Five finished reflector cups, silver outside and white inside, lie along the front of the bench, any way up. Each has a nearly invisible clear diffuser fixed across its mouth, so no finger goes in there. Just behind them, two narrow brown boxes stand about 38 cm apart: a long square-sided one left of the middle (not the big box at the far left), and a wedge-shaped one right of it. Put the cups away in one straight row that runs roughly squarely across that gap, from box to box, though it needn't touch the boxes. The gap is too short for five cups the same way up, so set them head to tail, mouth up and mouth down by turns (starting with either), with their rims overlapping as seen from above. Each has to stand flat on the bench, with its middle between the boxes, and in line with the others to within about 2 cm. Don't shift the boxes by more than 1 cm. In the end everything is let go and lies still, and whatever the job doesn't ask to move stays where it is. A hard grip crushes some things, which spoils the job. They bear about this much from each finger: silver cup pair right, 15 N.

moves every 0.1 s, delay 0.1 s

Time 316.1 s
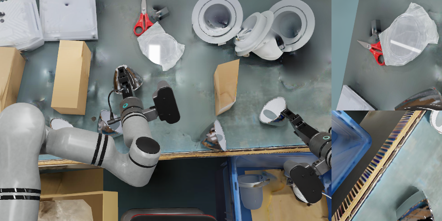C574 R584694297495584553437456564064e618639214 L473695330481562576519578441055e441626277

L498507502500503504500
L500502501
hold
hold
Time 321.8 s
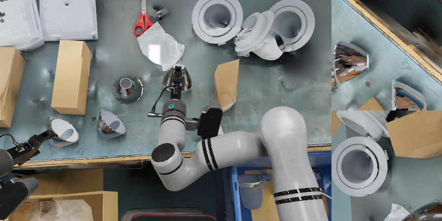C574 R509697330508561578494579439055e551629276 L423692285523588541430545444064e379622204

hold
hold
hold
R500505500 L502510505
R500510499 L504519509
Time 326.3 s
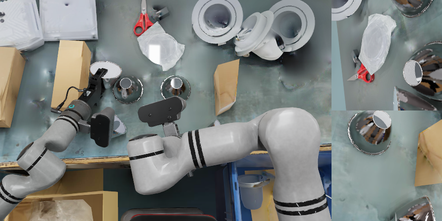C574 R526693286540588525588455516063e543608274 L457702332525559577482581444055e400665233

L500498501
L501497501
L501498501
L500498501
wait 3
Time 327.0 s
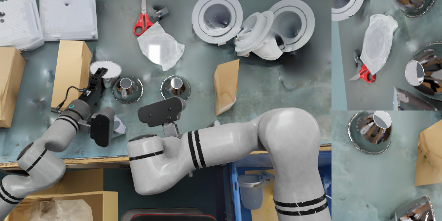C574 R526693286540588525588455516063e544609274 L457701332525559577482581444055e400666233

hold
R503510502 L500505501
R507519505 L500509501
R511527506 L500512500
R511528507 L501510499
R510524506 L500506499
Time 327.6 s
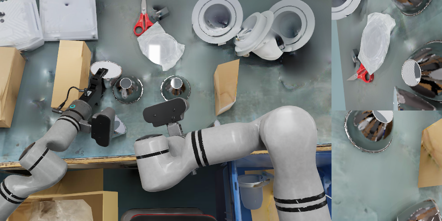C574 R530701288541588525588455516063e546612275 L457704333525559577482581444055e401667232

R508520505 L500503499
R505512503499500501495 L500502499499500500514
R502505501499500501495 L500503498
R501501501500500500494 L498501492e502505490
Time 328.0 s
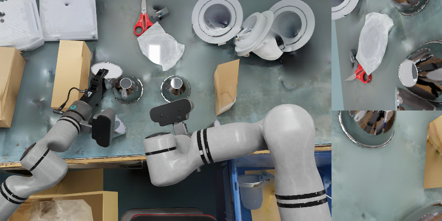C574 R532706289540588525588455517059e548616276 L457705333525559577482581444063e401667231

R500501500500500500494 L496500486500500500496e500505484
R500500500500500500494 L494500479500500499495
R500500501500500500494 L492501476
R500500501500500500494 L490502474
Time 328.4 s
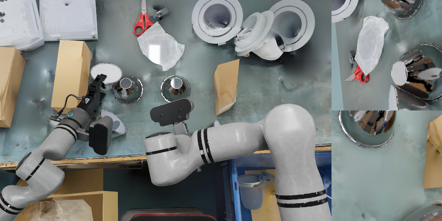C574 R532706289540588525588455517055e548616276 L456704326525558577482581445059e400668224

R500500501500500500495 L491502475
R500500500500500500495 L492498477497501501505e493495483
R500500500500500500507 L493494480495504501505e486486494
L495492483491508501500
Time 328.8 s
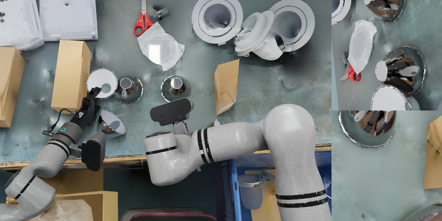C574 R532706289540588525588455517055e548616276 L453703317527561575480579443063e395663219

L495495483488510503500
L497493482488513505500
L497494479486516507500
R499490501500499501500 L498489472487519509500
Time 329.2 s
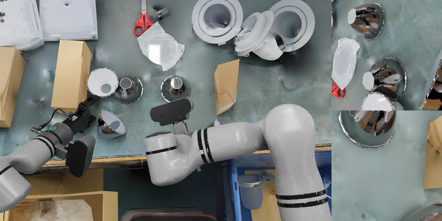C574 R532706289540588525588455517055e549615276 L452701308536575556464566434064e386647226

R498481501 L499483467489521510500
R491475508500491506500 L501481466490519510500
R485475513499483511500e533484500 L502478470492517510500
R483477523502477511500e539488499 L505485481494512508500
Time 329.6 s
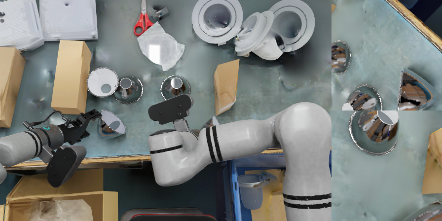C574 R528698292529592528588463530055e554611275 L453694295537586534438550440064e382629234

R484481529505473509500 L506494491495506506500
R486486533508471505500 L504499496497503503500
R490489535511471502500 L502499499
R493494536513471497500
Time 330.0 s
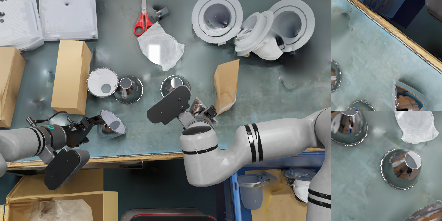C574 R522692305506589545570464561055e566608274 L454692293534590529432544442064e383624239

R496497536514473493500
R498501535514474489500
R500505534515475487500
R503510531516478485500
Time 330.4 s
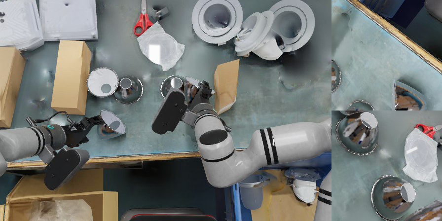C574 R522692320498577563536442572055e571610274 L454692293534590528432544442064e383624239

R505514528517481483500
R505516521515486484500e495535505
R506517517512490486500e496540503
R506519509508496491500
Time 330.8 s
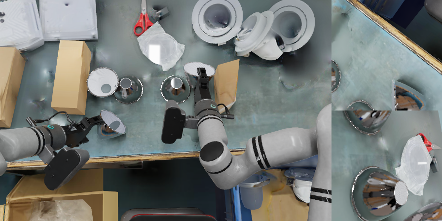C574 R525697330499562578506422562055e570619275 L454692293534590528432544442064e383624239

R504517504505498494500
R500509501502499497500
R500503500e504511498
Re505509498
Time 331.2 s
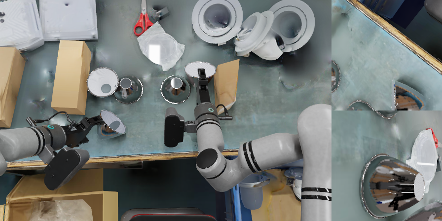C574 R525701331501559581500419559055e569626275 L454692293534590528432544442064e383624239

hold
hold
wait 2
R499504500 L503509503
R499508500 L507519505
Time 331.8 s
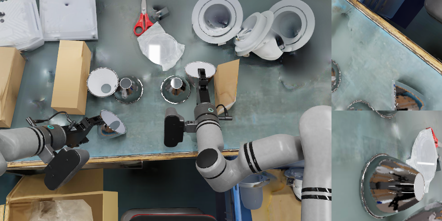C574 R525702331501559581501419559055e570629275 L455694293534590528432544442064e384626240

R500510499e507516496 L510524508
R500510499e509517496 L512525510501499500500
R502507499 L510521509
R501503499 L509517507
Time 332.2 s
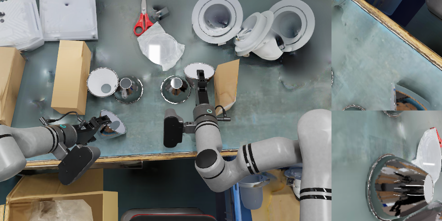C574 R526705331501559581500419559055e571633274 L458704296533590529432544441064e386632243

R500501499499500501514 L505509504501500500495
R500502499e506508497 L503503502501501500495
R500501492e505510497 L501499501500501500494
R501500484500500500496 L500499501500500500494
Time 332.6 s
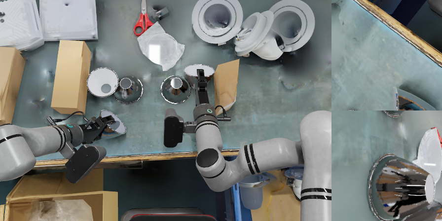C574 R526705330501559581501419559063e571635273 L459706297533590529432544442059e388635244

R499500477500499500495 L500499500500500500494
R500500475 L500500501501500500494
R500501473 L499500501500500500494
R500501473 L500500500500500500495
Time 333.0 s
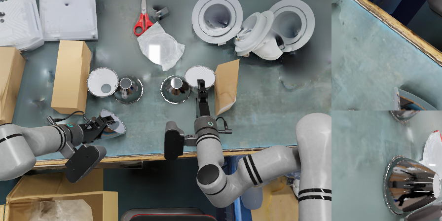C574 R525704321500559581501419559059e571637273 L459706297533590529432544442055e388635244

R502490481498499501505 L500500500500499500495
R503479489496498502505 L500500500500500500507
R511464508495496503500
R516459520493494504500
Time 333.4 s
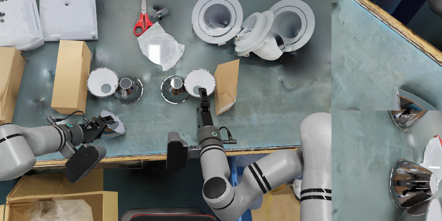C574 R526698316495564577500423564063e578631270 L459706297533590529432544442055e388635244

R531455528496495505500
R541459527497495505500
R557473515499497503500 L501489501
R565481506502499504500 L501479501500499500500
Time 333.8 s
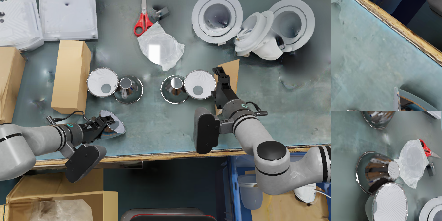C574 R539682325483566573499426567063e600610256 L459705296533590528432544441055e388634246

R567493493502499503500 L507473509503493501500
R565495489 L512474513504489503500
R555499484500500500500e513472447 L519476520507486504500
R547497485 L522480523508483505500
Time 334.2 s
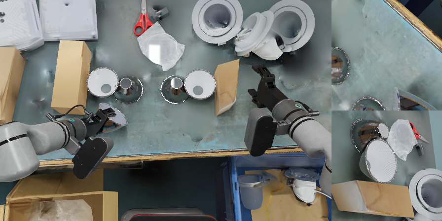C574 R562680321480564574501425566063e613599233 L463695301525589537443545431055e395630255

R534498487 L528484526510481504500
R526499489 L531486529512478504500
R512500494 L535491532514476502500
R506501497 L539494534517474500500
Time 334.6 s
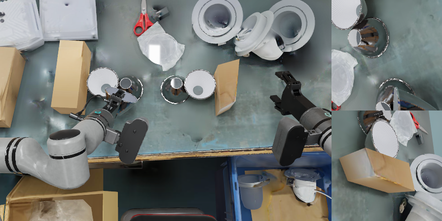C574 R572679317480564574500425566063e613594223 L473690314504583556468554422055e418630270

L539503533518475497500
L539509533519477494500
L532518528517483492500
L527523524516489491500
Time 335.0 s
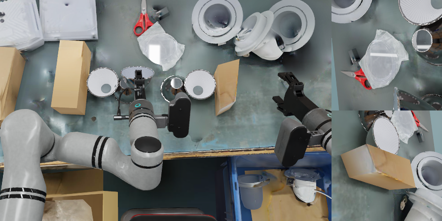C574 R572679317481565574500425566063e613593222 L486693328487566574500575434055e443638275

L516524515510494494500
L509522506505498497500
Re502504499 L504513502e505500499
Re502504499 L501505500e503494502
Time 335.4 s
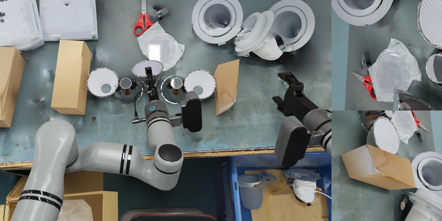C574 R572678317480564574499424565063e613593222 L490702331487559579510580441055e450645273

R501503499 L500498502
hold
hold
hold
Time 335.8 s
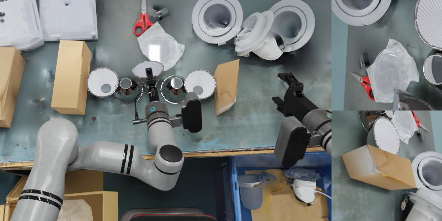C574 R572679317480565574500425566063e614594222 L490701332487559580509581442055e450644273

hold
hold
hold
hold
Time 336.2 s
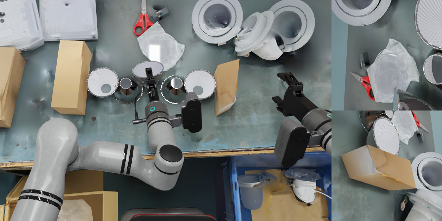C574 R572679317480565574500425566063e614594222 L490701332487559580509581442055e450644273

L501504500
L502509500
L503510499501500500500
L502509499e506494501
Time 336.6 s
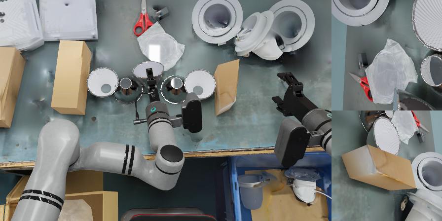C574 R572679317480565574500425566063e614594222 L491704332487558580509581442055e451644273

L501505499e505491503
hold
L500500500500500500514
L500502499
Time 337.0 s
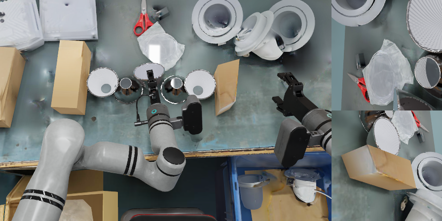C574 R572679317480565574500425566063e614594222 L491705332487558580509581442057e453643273

L502500492
L503499485500500500496
L505498478500500500495e511495500
L505499474e513495499
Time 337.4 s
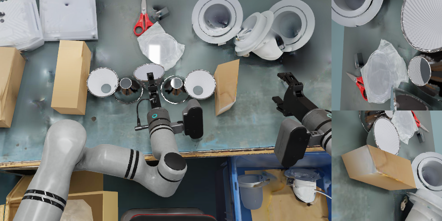C574 R572679317480565574500425566063e614594222 L491705327486558580510581443060e454643272

L506500472
L506500473
L499497485493500499505
L492493497486500498505
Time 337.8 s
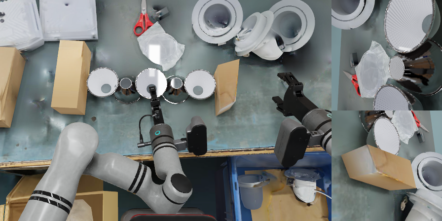C574 R572679317480565574500425566063e614594222 L493705317487562578508579439060e454641273

L478488510479500495500
L471489512473501493500
L465471508476503490500
L465456499481505488500
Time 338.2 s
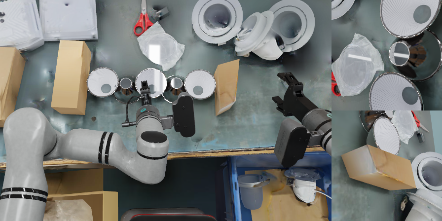C574 R572679317480565574500425566063e614594222 L485698319497585553509553416064e437631276

L469455496489504490500
L473460497494502492500
L482471496496502495500
L486478498498501496500
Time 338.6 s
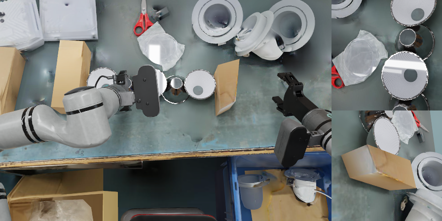C574 R572679317480565574500425566063e614594222 L475682318510590542509541409064e419621273

L493490498
L496497499
hold
hold
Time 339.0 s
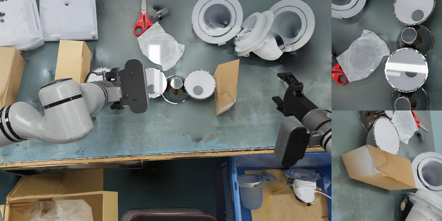C574 R572679317480565574500425566063e614594222 L473680317511590541509540409064e415619272

hold
hold
hold
hold
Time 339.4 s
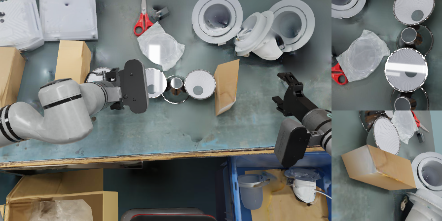C574 R572679317480565574500425566063e614594222 L473680317512590541509540409064e415619272

hold
hold
hold
hold
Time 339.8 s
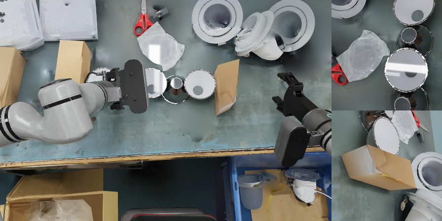C574 R572679317480565574500425566063e614594222 L473680317512590541510540409064e415619272

hold
hold
hold
hold
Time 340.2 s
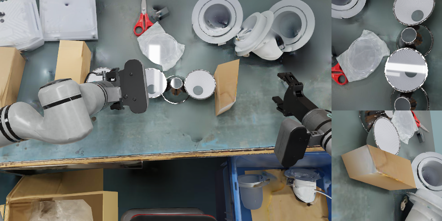C574 R572679317480565574500425566063e614594222 L473680317512590541510540409064e415619272

done
